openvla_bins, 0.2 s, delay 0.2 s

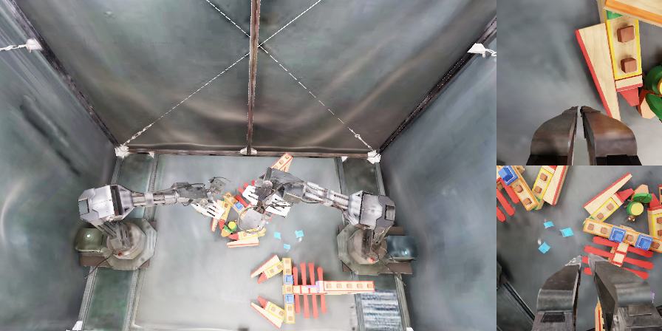R 55 170 992, -2 63 77, -86 -41 31, 4. L -173 200 1205, -3 44 90, 86 47 -20, 2. Camera 1235, 2 -43 -90

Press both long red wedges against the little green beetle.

121 139 131 134 127 127 10 128 129 129 128 128 128 11
